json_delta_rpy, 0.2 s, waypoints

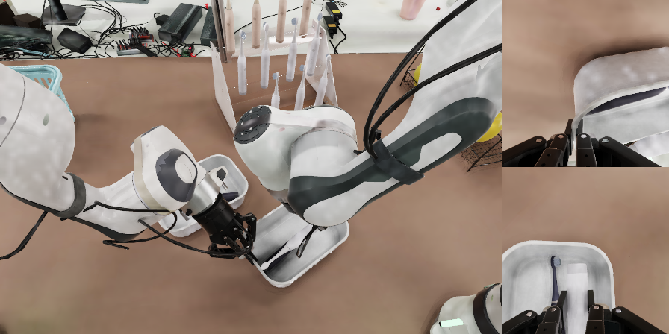R 221 -227 105, 0 -42 -91, -79 -56 26, 24. L 157 -76 63, -40 -54 -74, 56 -78 27, 8. Camera -111 -69 769, 59 -1 -80, -2 -100 0

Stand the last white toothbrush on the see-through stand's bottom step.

{"right": {"position": {"x": -1.5, "y": -4.5, "z": 1.0}, "rotation": {"roll": 0.3, "pitch": 0.7, "yaw": 0.5}, "grip": 0.00}, "left": {"position": {"x": -1.0, "y": 0.0, "z": -3.8}, "rotation": {"roll": 1.0, "pitch": 0.0, "yaw": 0.7}, "grip": 0.00}}
